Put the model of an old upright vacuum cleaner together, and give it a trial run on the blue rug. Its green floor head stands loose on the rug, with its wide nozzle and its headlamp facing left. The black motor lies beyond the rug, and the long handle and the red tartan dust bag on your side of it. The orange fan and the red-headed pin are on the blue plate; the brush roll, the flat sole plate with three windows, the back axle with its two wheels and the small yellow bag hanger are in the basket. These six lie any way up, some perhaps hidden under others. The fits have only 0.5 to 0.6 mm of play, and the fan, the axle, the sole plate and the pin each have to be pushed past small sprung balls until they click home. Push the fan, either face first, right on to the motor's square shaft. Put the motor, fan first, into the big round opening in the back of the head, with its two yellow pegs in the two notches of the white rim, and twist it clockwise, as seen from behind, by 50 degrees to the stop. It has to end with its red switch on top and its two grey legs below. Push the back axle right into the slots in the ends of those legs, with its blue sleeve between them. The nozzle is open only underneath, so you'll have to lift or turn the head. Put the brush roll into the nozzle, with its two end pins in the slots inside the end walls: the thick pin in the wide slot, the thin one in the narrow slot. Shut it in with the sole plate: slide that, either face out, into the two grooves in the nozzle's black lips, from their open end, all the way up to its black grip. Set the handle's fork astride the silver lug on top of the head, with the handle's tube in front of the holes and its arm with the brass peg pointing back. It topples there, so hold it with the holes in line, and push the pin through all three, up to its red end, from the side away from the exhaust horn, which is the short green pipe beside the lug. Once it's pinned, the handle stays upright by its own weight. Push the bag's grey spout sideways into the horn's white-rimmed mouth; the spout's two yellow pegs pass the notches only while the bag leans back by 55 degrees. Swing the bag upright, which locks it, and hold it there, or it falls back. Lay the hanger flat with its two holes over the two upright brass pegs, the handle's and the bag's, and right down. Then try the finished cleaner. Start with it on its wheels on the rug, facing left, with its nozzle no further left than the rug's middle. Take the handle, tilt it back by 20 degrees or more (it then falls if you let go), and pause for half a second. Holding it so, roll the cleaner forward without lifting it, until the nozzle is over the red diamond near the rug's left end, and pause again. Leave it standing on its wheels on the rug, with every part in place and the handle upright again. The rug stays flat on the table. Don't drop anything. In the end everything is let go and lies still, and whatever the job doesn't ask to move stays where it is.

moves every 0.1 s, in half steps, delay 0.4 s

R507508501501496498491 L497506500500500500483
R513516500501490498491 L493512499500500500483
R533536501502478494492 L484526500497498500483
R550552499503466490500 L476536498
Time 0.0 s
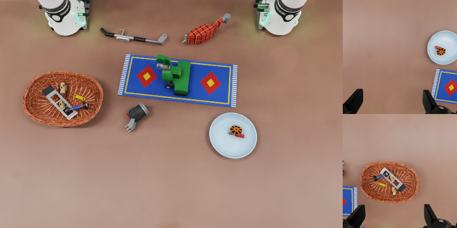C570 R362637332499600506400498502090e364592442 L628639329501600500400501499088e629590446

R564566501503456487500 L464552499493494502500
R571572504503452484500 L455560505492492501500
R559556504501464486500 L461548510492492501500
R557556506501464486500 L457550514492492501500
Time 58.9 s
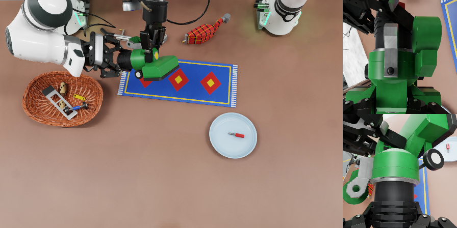C570 R461690367577560523500536407061e375591451 L481677362489575434538564567041e598597441

R499500507545482493490 L495500503
R498500509543482494490 L495500506
R499500507535486495490 L495500506
R499502507525490497490 L495500506
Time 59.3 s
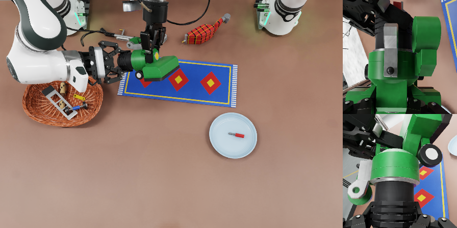C570 R462689367577550540509553416061e370595436 L481678362489575434538564567041e598597441

R499502504518492500490 L495500506
R498502506514494501490 L495500506
R498502506514496501490 L495500506
R498502506514496501490 L494500508
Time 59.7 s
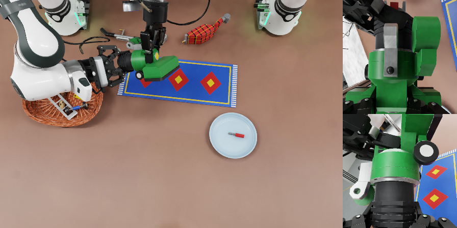C570 R462689368576542550515564424061e367598427 L481678362489575434538564567041e598597441

R498502506512496502490 L495500506
R498502506510496500490 L495500506
R498502506507498501490 L495500506
R499502507 L495498506
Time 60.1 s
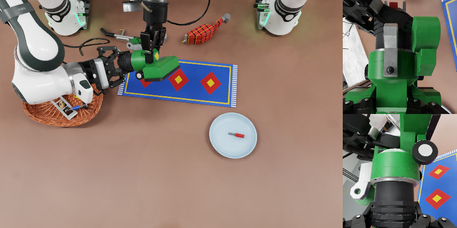C570 R462689368575540552516566426061e367600424 L481678361489575434538564567041e599597441

R501502506 L495498506
R499500504 L495496506
L495496503
L495496503
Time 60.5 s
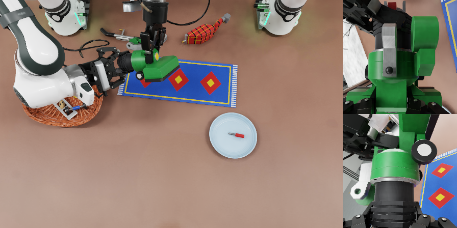C570 R462689368574538555518568429061e366601422 L481678362489575435538564567041e598597441

L495496503
R500500503500500500515 L495496503
R500500503500500500515 L495496503
R500500503500500500515 L495496503
R499506502497502500508 L500492500
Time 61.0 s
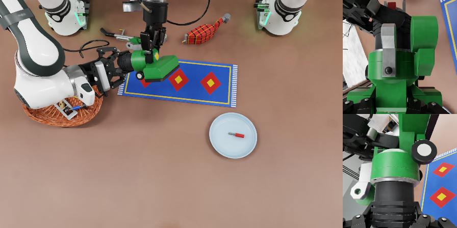C570 R462689368574538556518569430061e366601421 L481678362489575435538564567041e598597441

R493520505 L511476483497496500490
R489526507 L516464474494494501490
R489526507 L516462474493494502490
R489524504 L515466481494494501490
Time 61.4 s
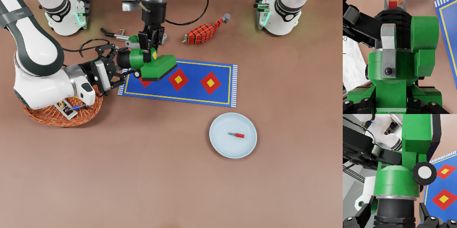C570 R463686368574536556519570431076e366601421 L479681365487576436540563567041e598598440

R493516505 L513474487496496499490
R496510505 L509484492
L504496498
L500506503
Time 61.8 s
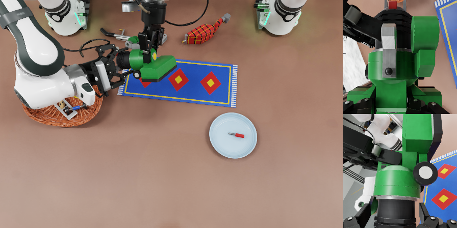C570 R462688368574537556517570431076e366601421 L479680364487576436539563567041e598598440

R500496500 L499508504
R494492495 L497508503
R489488491 L497508503
R471480479 L497508503
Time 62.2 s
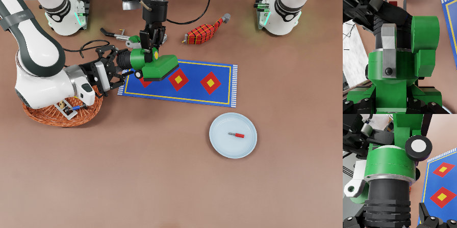C570 R462690369574537556518569430076e366601421 L481677362488574434538564566041e599597441

R455472466 L497508503
R434468454500498503500 L497508503
R420466450499494504500 L497506503
R428476459498492506500 L497504503
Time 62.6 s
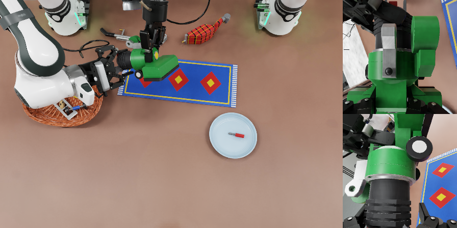C570 R461689368575538555517569429076e365601422 L481677362489574434538564566041e599597441

R424498467491488514500
R420522471485484521500
R438524481489486520500
R437536485483484525500 L500498500496496505490
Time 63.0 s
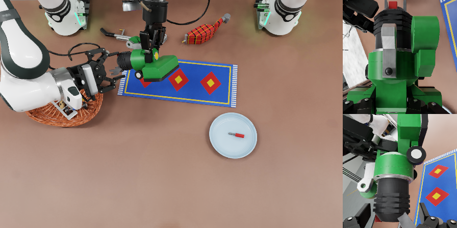C570 R454685362576538553517567428076e364601422 L481678362489575435539564566041e598597441

R432550486476480529500 L503498500495494506490
R442546489479482526500 L503498500494492508490
R439550486476482529500 L507496498487486513490
R433558484473480533500 L512496494480480518490
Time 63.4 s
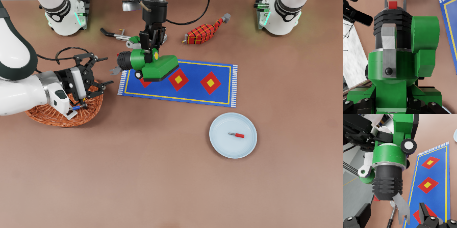C570 R445687357571547553515563424076e362601422 L480678362489575435539564566041e598597441

R443548487477482528500 L514498496482482516490
R438552488476480529500 L517496495478478521490
R429560489472478534500 L521494494474474525490
R438552491476482529500 L521492494477478522490
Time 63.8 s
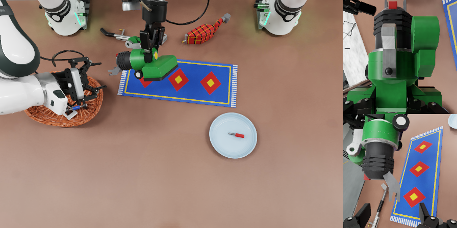C570 R437694356561560552514557419076e363601423 L480678362488573432535567566041e598597441

R434554493476480532500 L521492496475478524490
R427558492474478535500 L522490495473478527490
R437548492479482529500 L522488492477482522490
R434552493478480531500 L523490493474482525490
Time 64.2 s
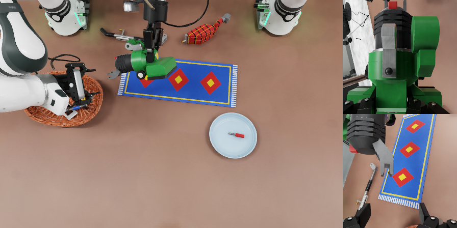C570 R429701353548573548514548413076e364600424 L481678362490565424521576562041e598597442

R425556491475478534500 L523488493472480528490
R435546491480480530500 L522488492475484524490
R432550491479478532500 L521490496476484527490
R425554488477476535500 L521490494473484530490
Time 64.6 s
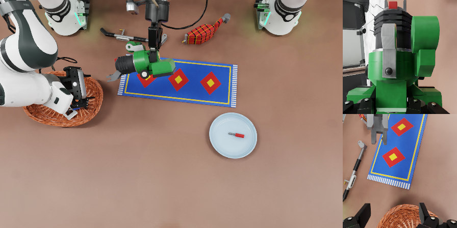C570 R422709351534584542516539409076e366599425 L482678362491555417507583555041e597597443

R436544489480482530500 L519492492477486525490
R437544492482482532500 L518494494474488525490
R438540491482482532500 L516496493474488525490
R439538489482484532500 L516494493474490525490
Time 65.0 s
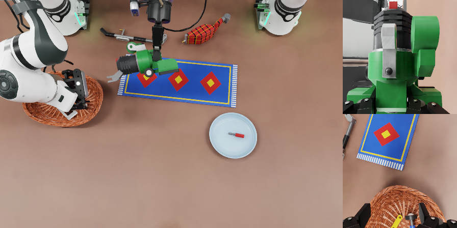C570 R414716350519592536520532407076e367598427 L485677361492545411492589545041e596598444

R454526493487490525500 L512496494482492519490
R459522493488492524500 L511496496483494517490
R461518491488494521500 L512492494485496516490
R462518490488494521500 L512492494483496515490
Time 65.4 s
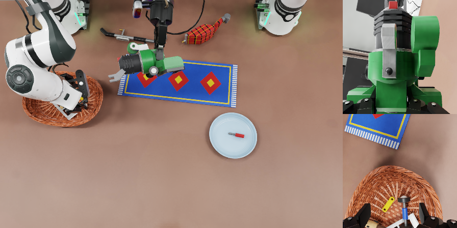C570 R406724348504596528526526407076e368598427 L486676361494534406478591535041e595598444

R465516492489494520500 L512494494484496513490
R468514492490496518500 L512494494486496511490
R471512492490496518500 L511496496486498511490
R471510492492496516500 L511494496486498511490
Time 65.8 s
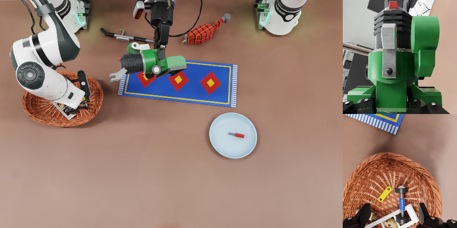C570 R402728348495597523529523407076e368598427 L487676360494528404470591529041e594599444

R474512491492496516500 L511494496486498511490
R476510491493498515500 L511494496488498508490
R481506492494500513500 L508496496489500507490
R485504493496500512500 L508496496492500504490
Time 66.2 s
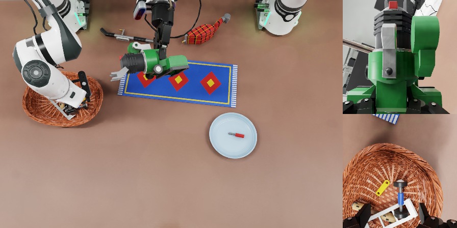C570 R398730347489597520531522408076e369598427 L488676360495524403465591524041e593599444

R486502491495502509500 L508494496492500504490
R488502493495502509500 L508494496492500504490
R488502493495502509500 L507496498493500502490
R491502495496500507500 L506498499
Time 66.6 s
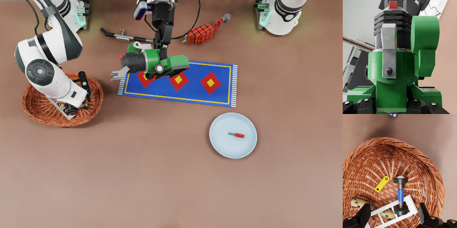C570 R397731347486597518532522408076e369598427 L488676360495522402462590522041e592599444

R495502496
hold
hold
hold
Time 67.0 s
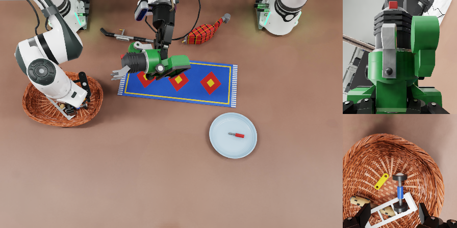C570 R396731346483597517531521407076e369598427 L489676360495519402461590519041e592599444

hold
hold
hold
R499514502500500500460
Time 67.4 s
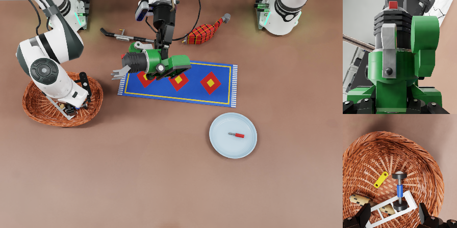C570 R395732346482597516531521407076e369598427 L489676360495518402461590518041e592599444

R496528502501500498460
R489556504501502498460
R486576504501502498468
R486582504501502498485
R489578504503500497493
R492566504
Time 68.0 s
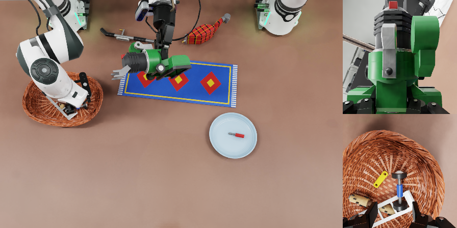C570 R394733346482597515531520407049e369599426 L489676360495518402461590518041e592599444

R496552502
R497542500
R497534500
R500522500
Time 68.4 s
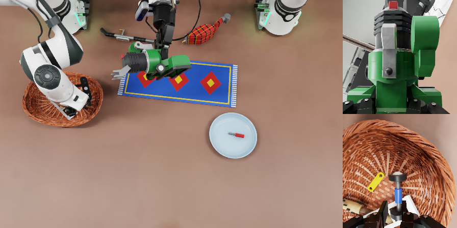C570 R392744347482597515531520407025e368601422 L489676360495518402461590518041e592599444

R502520501
R502520501
R500522503
R500526503
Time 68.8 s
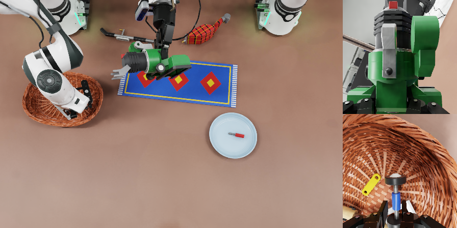C570 R391749348483597516532521407025e367604418 L489675360495518402461590518041e592599444

R500524503
R502520501
R502514501
R503508500
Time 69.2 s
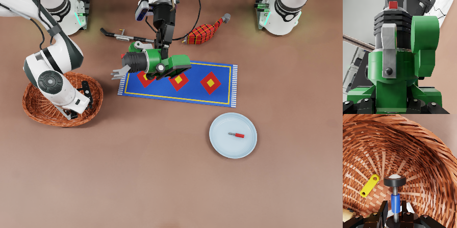C570 R390751348483597516532520407025e367604417 L489675360495518402461590518041e592599444

R501506498
R501506498
R501506498
R503506500
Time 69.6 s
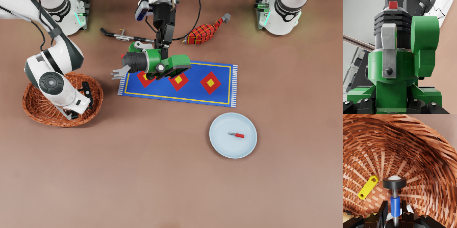C570 R390753348483597516532521407025e367605416 L489675360495518402461590518041e592599444

R503506500
R501504498
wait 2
R501498496
R501498496
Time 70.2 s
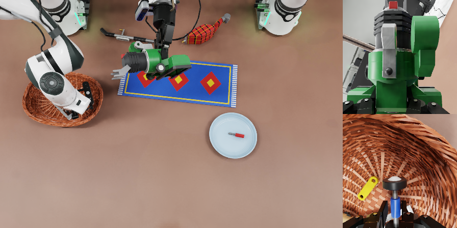C570 R390754348483597516532521407025e367605415 L489675360495518402461590518041e592599444

hold
hold
hold
hold
hold
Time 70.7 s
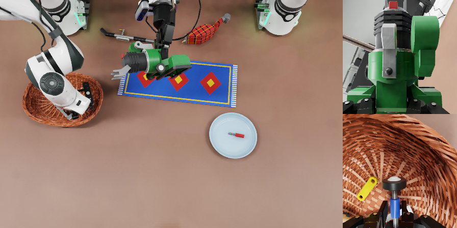C570 R390754348483597516531521407025e367606415 L489675360495518402461590518041e592599444

hold
R499500502502500501475
R499500502502500501475
R499498502502500501477
R499498502502500501486
R499498502500500500486
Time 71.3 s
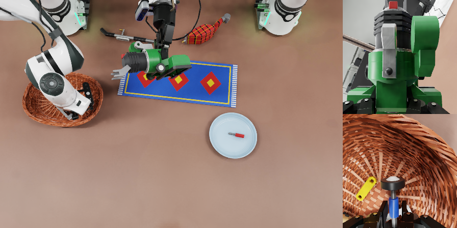C570 R390754348483597516531520407024e367606415 L489675360495518402461590518041e592599444

R499498502500500500486
hold
hold
hold
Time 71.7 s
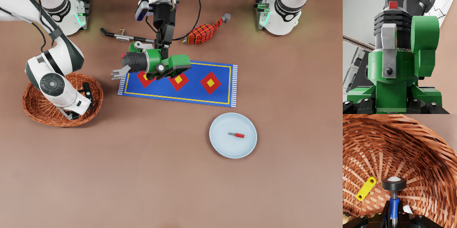C570 R390754348483597516531521407014e367606415 L489675360495518402461590518041e592599444

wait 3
R499488502
R499476502
R499444502
R500412503
R502386504
R505370507
R505400509
R504438511
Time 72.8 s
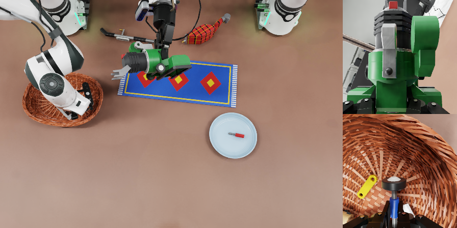C570 R390752347482597516531521407015e367605416 L489675360495518402461590518041e592599444

R504474514502498494490
R505496517504498493490
R501502514504500493490
R501498508
